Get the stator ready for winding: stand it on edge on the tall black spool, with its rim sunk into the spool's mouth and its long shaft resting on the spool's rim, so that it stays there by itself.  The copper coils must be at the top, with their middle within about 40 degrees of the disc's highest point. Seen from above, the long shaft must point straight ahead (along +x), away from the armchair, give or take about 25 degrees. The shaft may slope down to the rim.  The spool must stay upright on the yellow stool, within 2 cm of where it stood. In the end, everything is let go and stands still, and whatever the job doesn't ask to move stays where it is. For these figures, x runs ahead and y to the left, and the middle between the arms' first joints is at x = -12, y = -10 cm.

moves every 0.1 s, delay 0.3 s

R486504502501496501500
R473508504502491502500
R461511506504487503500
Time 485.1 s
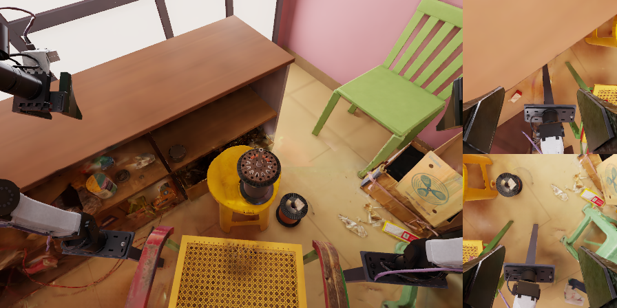C557 R634606333502587549600500495087 L384609354505589545600498493087

R455507506507486504500
R453503507510486505500
R465498507509491505500
R464499508509490506500
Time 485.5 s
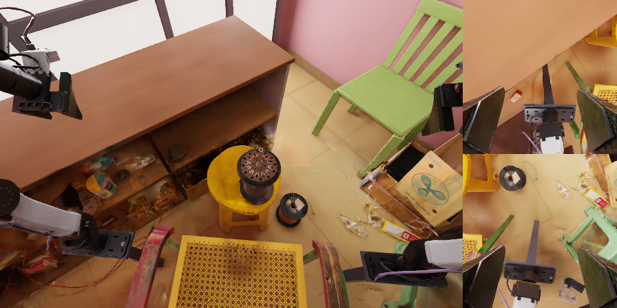C557 R623613334494588547600501510087 L384609354505589545600498493087

R461502509509489507500
R453506508508486508500
R464500506508490507500
R464498508508490508500
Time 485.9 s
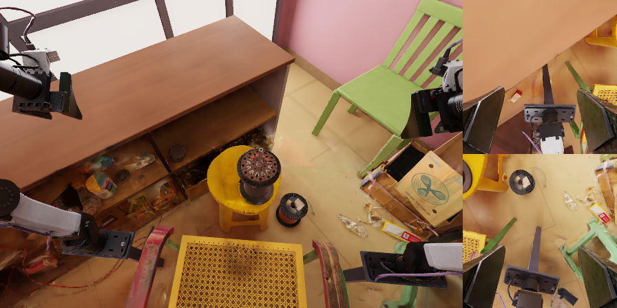C557 R612616336486586549597503522087 L384609354505589545600498493087

R460499508509488508500
R453502507509485508500
R451504507509484509500
R451503508509483509500
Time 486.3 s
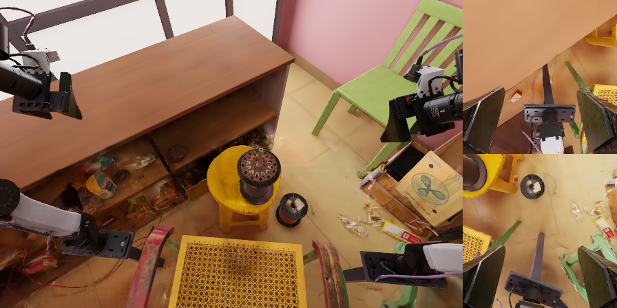C557 R602620338476583550594506535087 L384609354505589545600498493087

R454501508509484509500
R452500508510482510500
R451503509509481510500
R455504509508482509500
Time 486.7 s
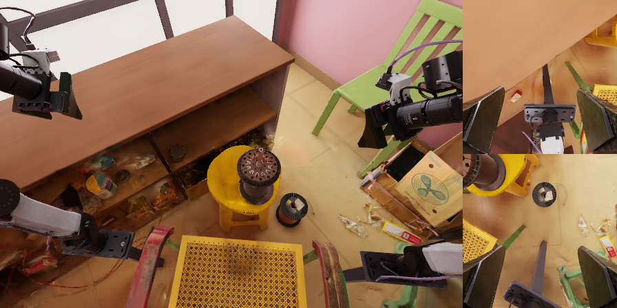C557 R589624340464580549586509549087 L384609354505589545600498493087

R453505510509480508500
R451509510508479508500
R456509508507481507500
R455509508508479508500
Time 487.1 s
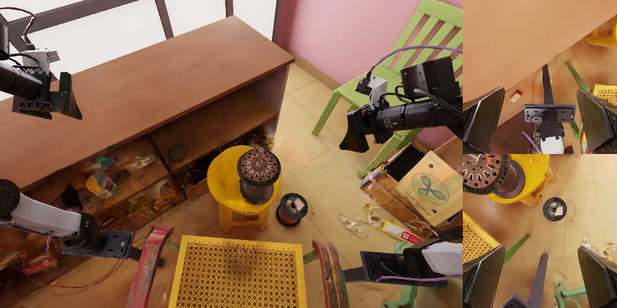C557 R576627341451574546577511563087 L384609354505589545600498493087

R453508508509478508500
R459506506508480508500
R456508505508478508500
R455509505508476509500
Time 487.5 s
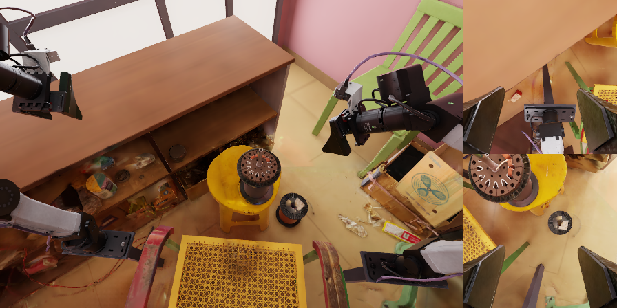C557 R565632344440570540564511576087 L384609354505589545600498493087

R461506503507480508500
R459509502507478508500
R458508501508476509500
R464505501507479508500
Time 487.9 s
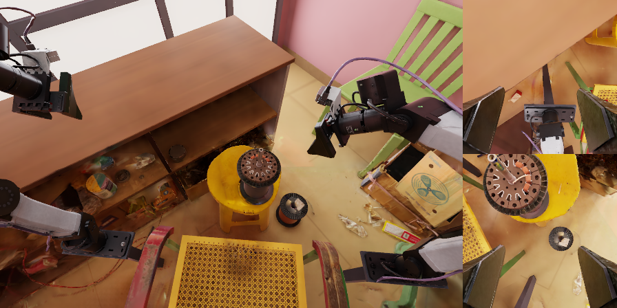C557 R555636346431565532549510587087 L384609354505589545600498493087

R465505500507479508500
R467500501508480508500
R466498501508480509500
R471495501507484508500
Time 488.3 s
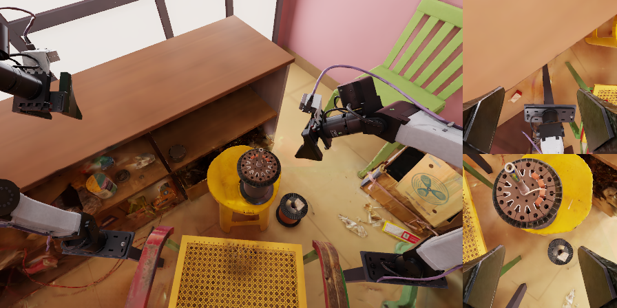C557 R547641346424561521533509594087 L384609354505589545600498493087

R474492501507485508500
R476490501507486508500
R476490501506486508500
R477493500505487507500
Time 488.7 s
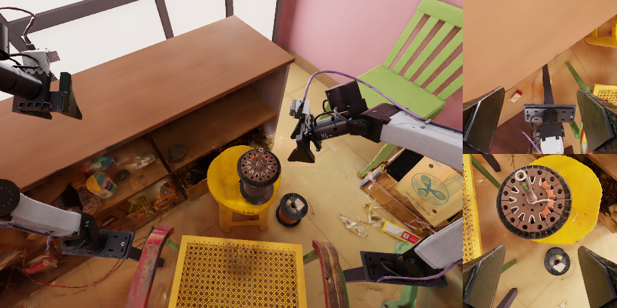C557 R542644347420558514521507597087 L384609354505589545600498493087

R479494499504488506500
R480494499504488506500
R480493499504489506500
R482493498504490506500
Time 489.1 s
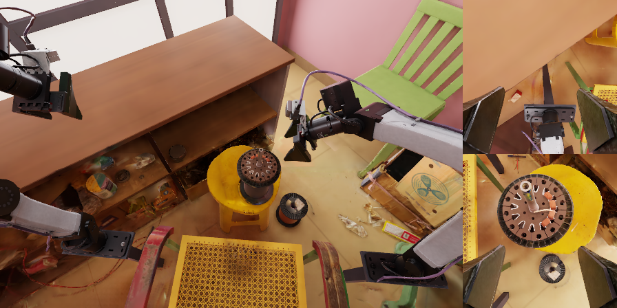C557 R538645348418556509513505599087 L384609354505589545600498493087

R485493497503492505500
R487491497503493505500
R488491498502494505500
R488491498502495505500
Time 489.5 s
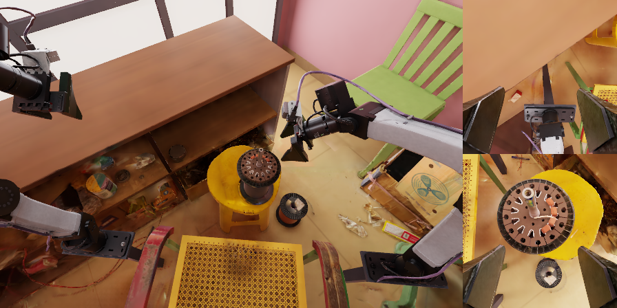C557 R536646348416555506509503600087 L384609354505589545600498493087

R489492498502495504500
R491493499502496503500
R494495499501497502500
R497498500
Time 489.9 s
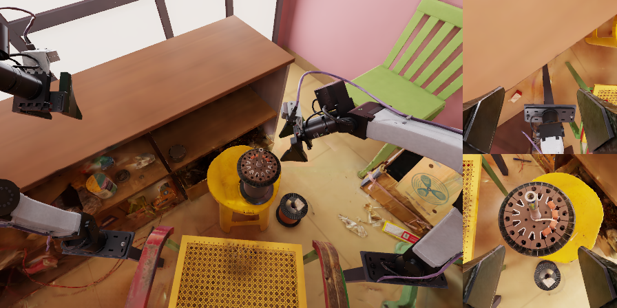C557 R535645347415553504506502600087 L384609354505589545600498493087

hold
hold
hold
hold
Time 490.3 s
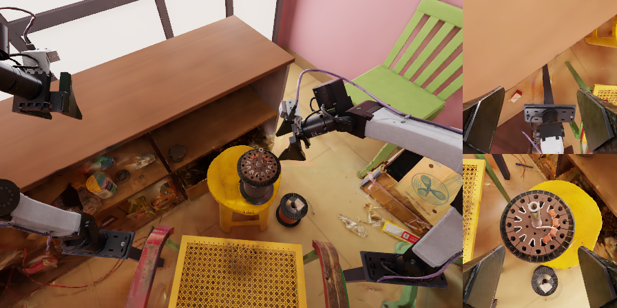C557 R533643347414551502503501600087 L384609354505589545600498493087

hold
R490510499500494500483
R479521499500488500483
R481521497499489500490
R481526492498487499500
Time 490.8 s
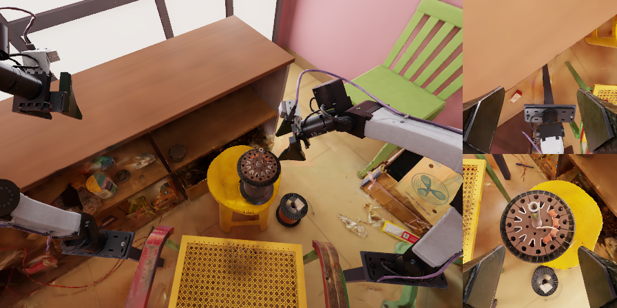C557 R531644348414551501501500600076 L384609354505589545600498493087

R482522490499486499500
R484517491499488499500
R487520487497488498474
R491520484496489497474
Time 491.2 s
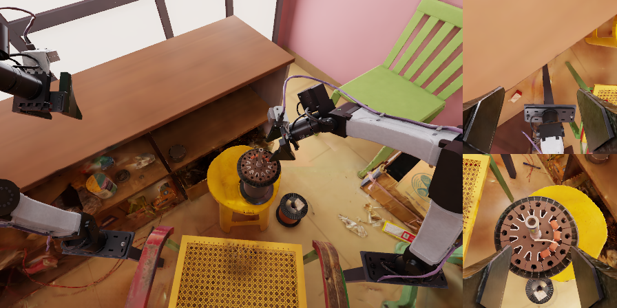C557 R524650349414550492489499599071 L384609354505589545600498493087

R492518487496490497484
R494517486495491497500
R497515486495493497500
R501512487495495497500
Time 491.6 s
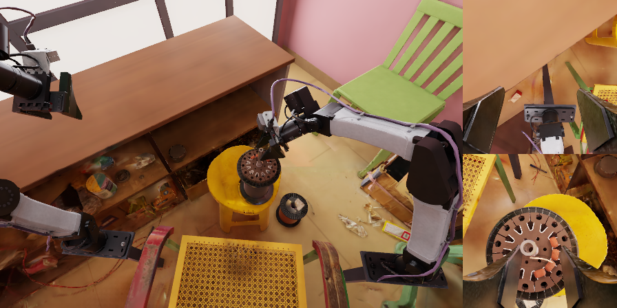C557 R517655348415550482477496597045 L384609354505589545600498493087

R502511487495496497500
R501511488495496497500
R500512488494495496500
R500513488494495496500
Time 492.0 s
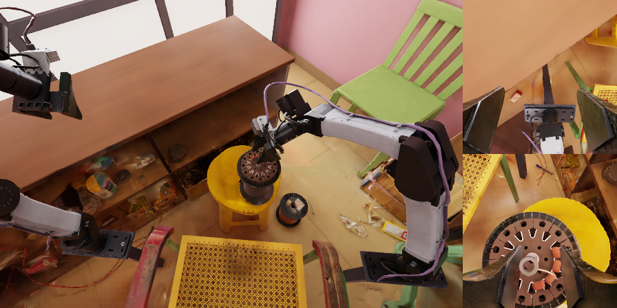C557 R515657346416550478472496596045 L384609354505589545600498493087

R501513487494495496500
R504511487494497496500
R506509488494498496500
R507508490494499496500
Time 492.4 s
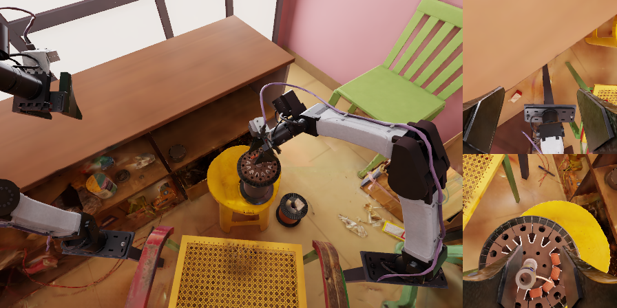C557 R513659346417550475468495595045 L384609354505589545600498493087

R507507491494499496500
R506507491494499496500
R506507491494499496500
R506507492494500497500
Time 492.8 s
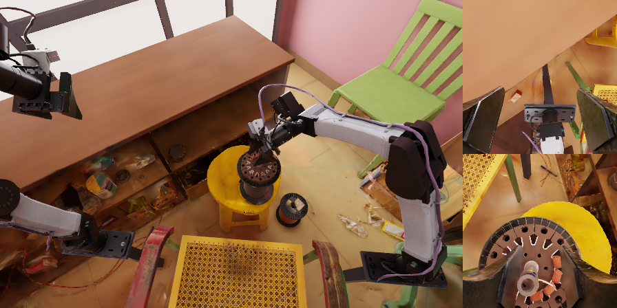C557 R513659346417550473467495594045 L384609354505589545600498493087

R505506494496500497500
R503503496
R502502498
R501502499
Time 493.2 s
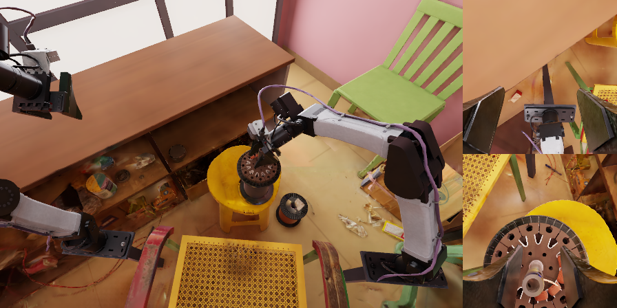C557 R514660344419550471466499594045 L384609354505589545600498493087

hold
hold
hold
R500501500500500500460
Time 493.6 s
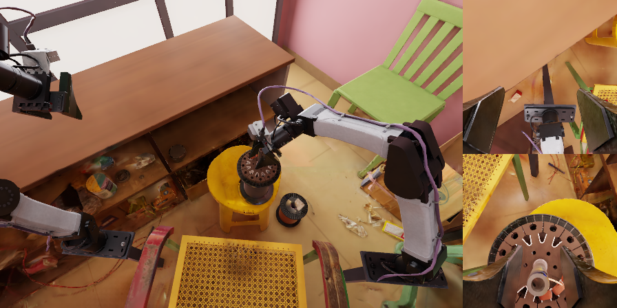C557 R514661343419551470466501594045 L384609354505589545600498493087

R500501500500500500460
R500501500500500500475
R500501500500500500488
R500501500500500500488
R501501500500500500488
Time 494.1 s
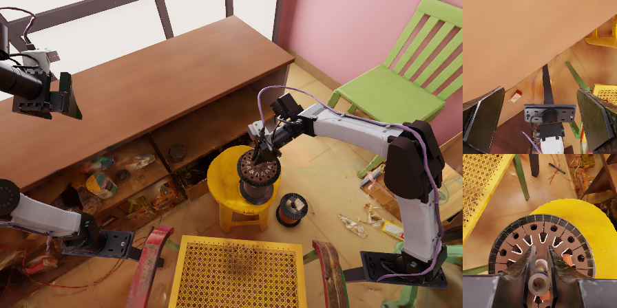C557 R514661343419551470466501594014 L384609354505589545600498493087

R501489500502500501490
R501476500503500503490
R500458500504500503490
R500439501505500504490
R499424501505500504490
R497426502505500507490
R491429503507499512490
R488420504508498515490
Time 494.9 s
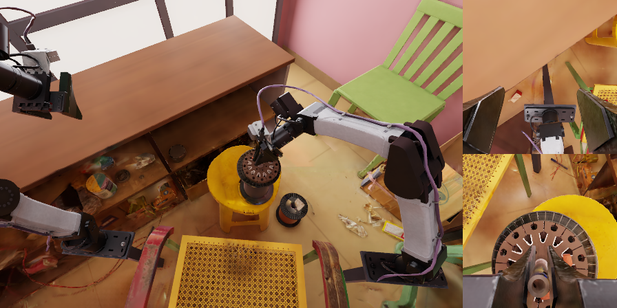C557 R517660342423556470468507594014 L384609354505589545600498493087

R488423503508498515490
R486424504509498516490
R486426504509497517490
R488425502508497516490
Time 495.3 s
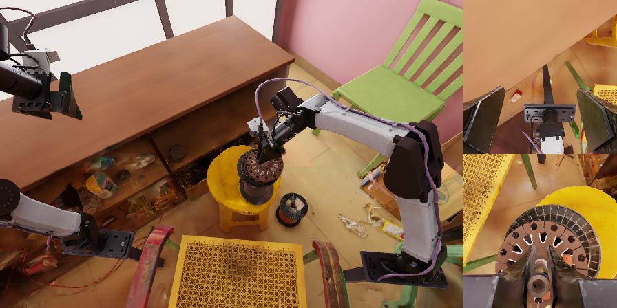C557 R518655342425559470469509595014 L384609354505589545600498493087

R487426502508497516490
R486431503509501517490
R487437503508505516490
R487441504507512515490
